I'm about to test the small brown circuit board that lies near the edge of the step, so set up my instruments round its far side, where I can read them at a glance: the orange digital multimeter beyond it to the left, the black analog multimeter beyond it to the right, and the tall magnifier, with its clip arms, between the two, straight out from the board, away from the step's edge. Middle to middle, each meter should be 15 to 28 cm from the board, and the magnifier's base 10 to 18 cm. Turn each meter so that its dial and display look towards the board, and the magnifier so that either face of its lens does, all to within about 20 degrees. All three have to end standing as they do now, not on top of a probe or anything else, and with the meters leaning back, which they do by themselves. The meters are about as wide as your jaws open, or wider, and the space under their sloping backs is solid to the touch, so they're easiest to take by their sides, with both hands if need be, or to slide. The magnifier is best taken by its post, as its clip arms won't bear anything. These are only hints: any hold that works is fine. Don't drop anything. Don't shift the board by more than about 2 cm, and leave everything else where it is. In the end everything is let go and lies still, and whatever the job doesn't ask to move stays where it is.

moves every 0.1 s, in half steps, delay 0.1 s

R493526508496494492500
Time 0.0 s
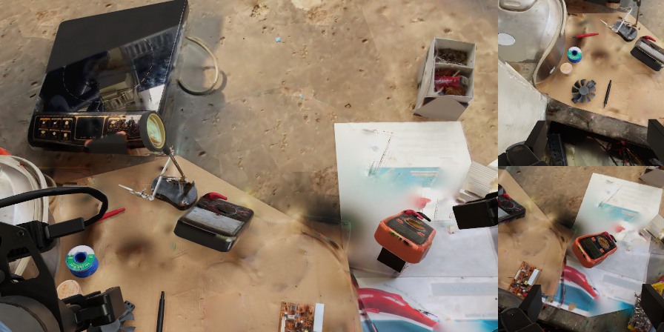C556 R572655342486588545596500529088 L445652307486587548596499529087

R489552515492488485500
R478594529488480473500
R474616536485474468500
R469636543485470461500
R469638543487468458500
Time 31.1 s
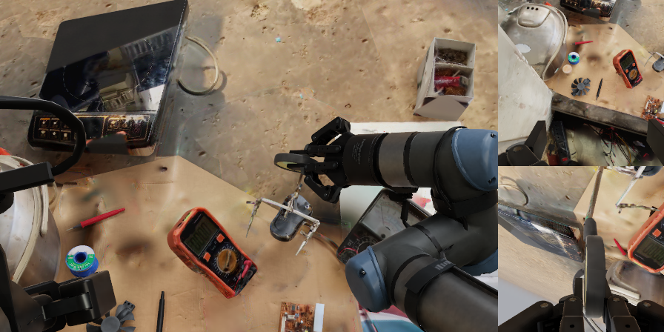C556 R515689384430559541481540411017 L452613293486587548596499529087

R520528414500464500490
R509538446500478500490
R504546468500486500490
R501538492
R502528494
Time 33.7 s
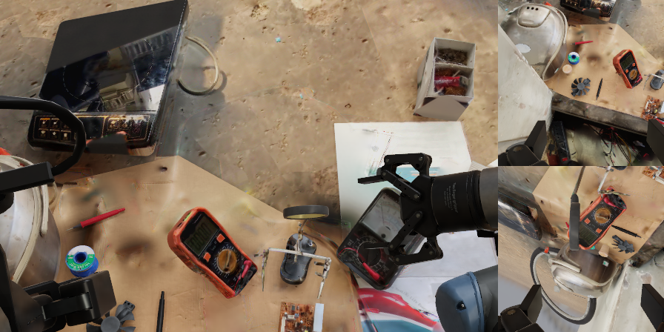C556 R536679352422559522505541409088 L452613293486587548596499529087

R505488491
hold
hold
hold
hold
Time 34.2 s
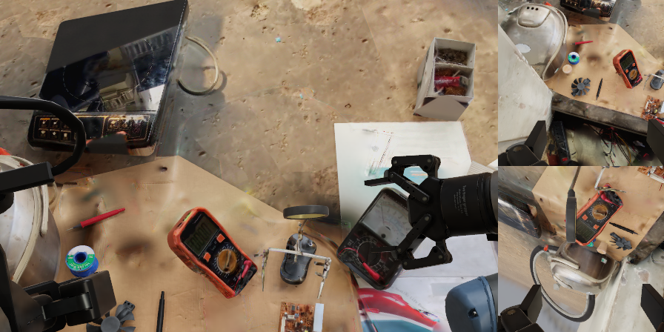C556 R537677350422559522505541409088 L452613293486587548596499529087

hold
hold
hold
hold
hold
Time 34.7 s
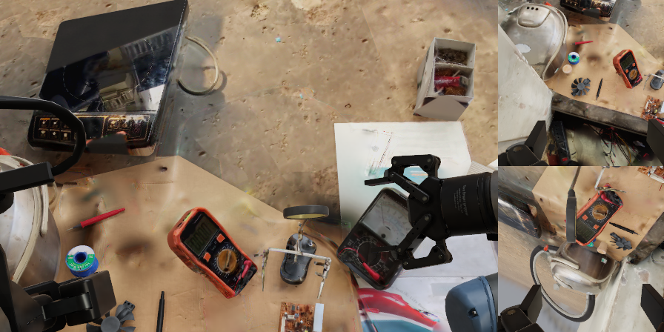C556 R537677350422559522505541409088 L452613293486587548596499529087

hold
hold
hold
hold
hold
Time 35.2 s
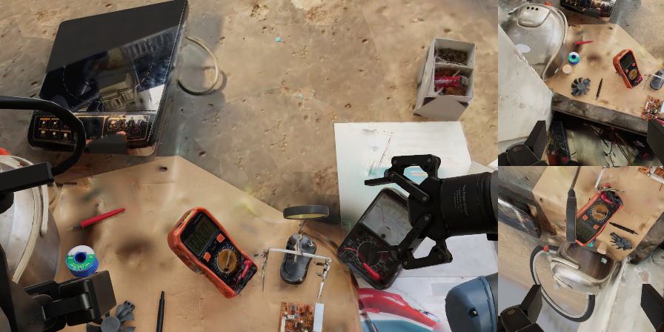C556 R537677350422559522505541409088 L452613293486587548596499529087

done
